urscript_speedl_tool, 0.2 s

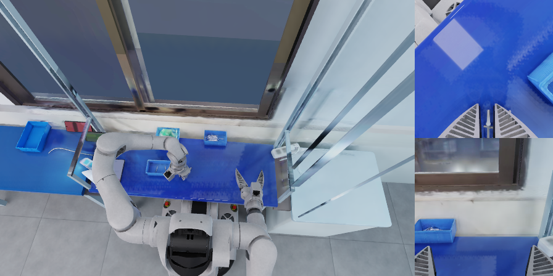R 234 1219 438, 3 39 92, 100 2 -4, 119. L -126 1400 469, 0 100 1, -69 -1 73, 16. Camera 1415, 1 89 46, 100 -1 0

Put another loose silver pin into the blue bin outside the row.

speedl(in_tool([0.000, 0.000, 0.000, 0.00, 0.00, 0.00]), a=5) # right
rq_move(2) # right
speedl(in_tool([-0.001, 0.000, -0.020, 0.00, 0.00, -0.01]), a=5) # left
rq_move(218) # left
